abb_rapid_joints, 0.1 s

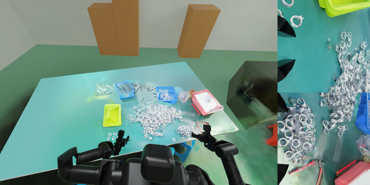R joints 28 -55 -42 -127 -82 68 -16, 406 -436 127, 67 6 -74, 9 -100 0, 94. L joints -5 88 -45 -143 84 9 46, 356 241 49, 68 -14 -72, -21 -98 0, 46. Camera -60 77 1196, 66 4 -75, 6 -100 0
T_ROB_R: MoveAbsJ [27.6,-55.4,-41.9,-127.1,-82.3,67.8,-15.7], vmax, fine, tool0;
T_ROB_R: g_MoveTo 94.4;
T_ROB_L: MoveAbsJ [-5.3,88.1,-44.9,-142.7,84.4,9.3,45.9], vmax, fine, tool0;
T_ROB_L: g_MoveTo 45.6;

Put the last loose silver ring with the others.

T_ROB_L: MoveAbsJ [-7.9,81.5,-43.6,-143.8,83.7,16.8,48.1], vmax, fine, tool0;
T_ROB_L: g_MoveTo 50.9;
